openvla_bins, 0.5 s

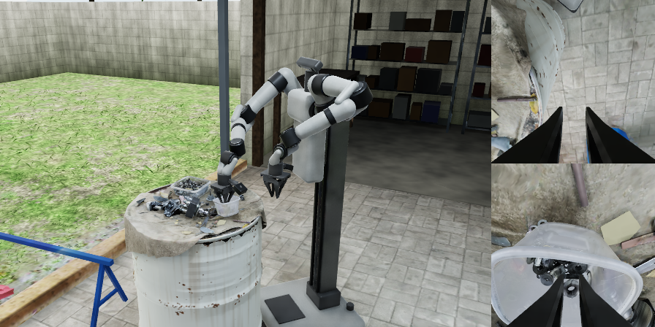R -86 165 1783, 0 94 34, -67 25 -70, 14. L 115 122 1685, 0 94 33, 83 19 -53, 21. Camera 823, 0 -94 -34

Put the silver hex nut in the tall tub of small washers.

125 129 130 128 128 128 0 128 128 128 128 128 128 59
